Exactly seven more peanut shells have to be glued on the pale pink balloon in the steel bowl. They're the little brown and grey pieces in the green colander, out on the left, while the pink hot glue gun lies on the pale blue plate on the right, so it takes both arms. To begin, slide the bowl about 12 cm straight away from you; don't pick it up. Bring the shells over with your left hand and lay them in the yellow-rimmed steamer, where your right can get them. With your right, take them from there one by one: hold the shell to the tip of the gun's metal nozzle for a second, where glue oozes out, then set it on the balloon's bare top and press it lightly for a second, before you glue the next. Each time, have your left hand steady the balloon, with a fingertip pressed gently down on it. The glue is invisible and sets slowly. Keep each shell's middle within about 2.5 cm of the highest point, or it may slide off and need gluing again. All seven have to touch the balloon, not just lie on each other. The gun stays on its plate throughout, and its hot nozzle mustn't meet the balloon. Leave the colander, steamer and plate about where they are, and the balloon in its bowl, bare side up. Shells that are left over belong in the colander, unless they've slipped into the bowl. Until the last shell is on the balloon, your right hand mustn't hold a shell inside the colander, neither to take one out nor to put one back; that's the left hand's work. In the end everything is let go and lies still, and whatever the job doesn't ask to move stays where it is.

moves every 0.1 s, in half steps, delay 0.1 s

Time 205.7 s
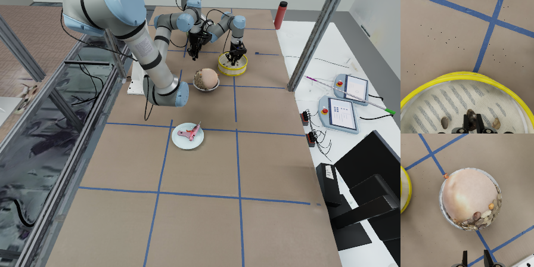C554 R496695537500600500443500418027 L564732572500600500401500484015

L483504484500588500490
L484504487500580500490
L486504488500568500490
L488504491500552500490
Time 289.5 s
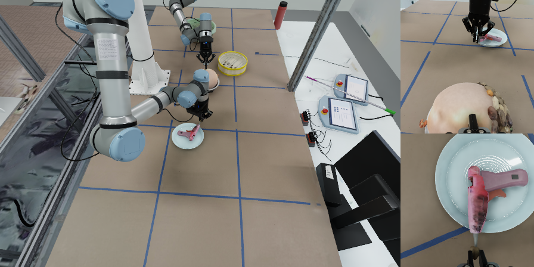C554 R505734442500600500411500545013 L513711531501571429400500499000

R497504501
hold
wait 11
R504476517500494500490
R506454535500488500490
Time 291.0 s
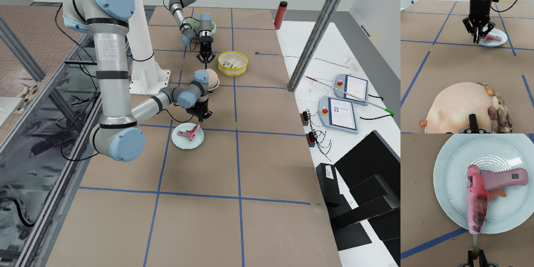C554 R505735442500600500411500545013 L513711531501571429400500499000

R510432571502474501490
R515416603504464500490
R516408627504454500490
R518404643504450500490
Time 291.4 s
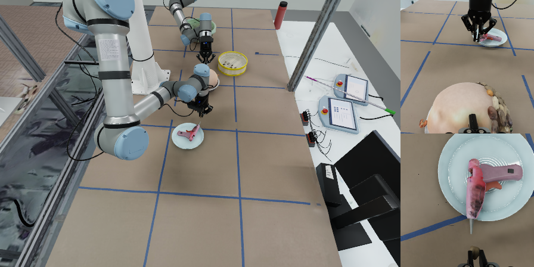C554 R506728448500600500407499537013 L513711531501571429400500499000

R517402651504446500490
R511424618504458500490
R511424618504458500490
R511422623504456501490
